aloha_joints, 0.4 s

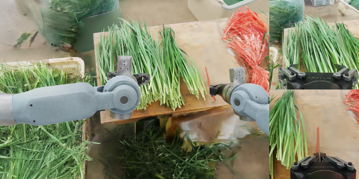R joints 26 49 -84 81 108 -21 22, 667 -180 30, 56 19 -81, 32 -95 0, 4. L joints -16 -49 58 -107 -121 7 -76, 590 139 138, 66 9 -74, 14 -99 0, 99. Camera 125 20 913, 46 10 -88, 21 -98 0
[-0.279, -0.856, 1.011, -1.865, -2.112, 0.128, -1.332, 0.95, 0.456, 0.855, -1.472, 1.416, 1.891, -0.371, 0.386, 0.04]

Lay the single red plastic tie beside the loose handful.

[-0.279, -0.856, 1.011, -1.865, -2.112, 0.128, -1.332, 0.96, 0.457, 0.890, -1.463, 1.365, 1.910, -0.392, 0.381, 0.00]
